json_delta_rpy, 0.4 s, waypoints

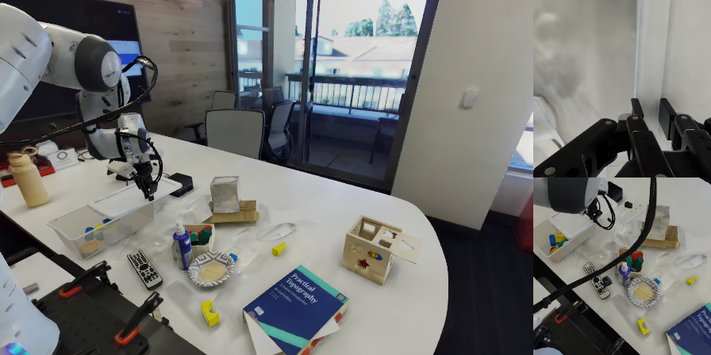R 559 364 131, 1 0 -100, 7 100 0, 21. Camera -12 -520 669, 78 44 -43, 49 -87 0

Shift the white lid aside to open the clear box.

{"arm": {"position": {"x": -0.1, "y": 1.3, "z": 4.9}, "rotation": {"roll": 0.3, "pitch": 0.8, "yaw": 1.1}, "grip": 0.00}}
